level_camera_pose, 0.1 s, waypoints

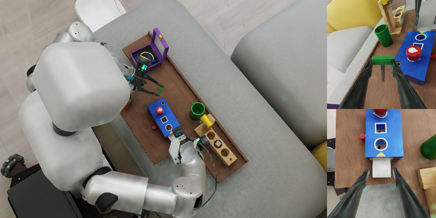R 46 1044 223, -32 74 58, 87 -1 49, 40. L -21 998 389, 89 30 -36, -45 38 -81, 31. Camera 1145, 0 95 30, 100 0 0
R511761306468574558587499549040 L495750347589530464455538419031

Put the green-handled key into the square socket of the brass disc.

R511761306467575558587500549041 L496746342599508489488514402000
